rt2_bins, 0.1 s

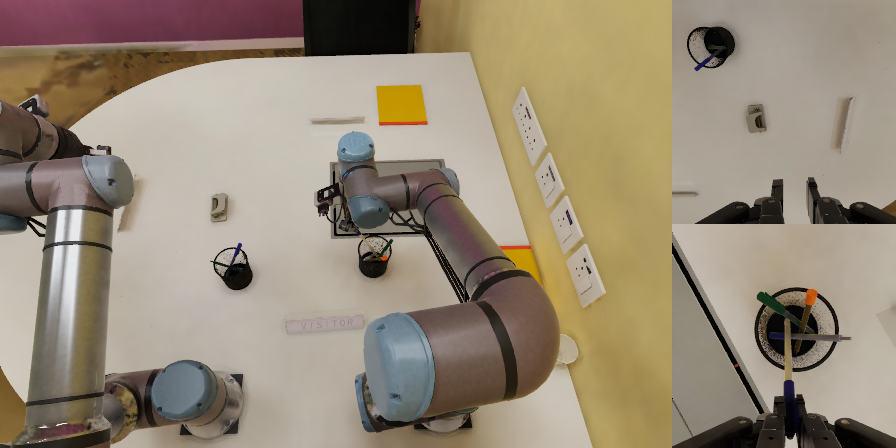R 410 -87 158, 0 0 -100, -87 50 0, 10. L 398 441 453, 48 0 -88, 1 100 0, 21. Camera -154 -45 1080, 53 1 -85, -2 -100 -2

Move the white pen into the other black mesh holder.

0 133 136 142 128 128 128 254 128 128 128 128 128 128 193
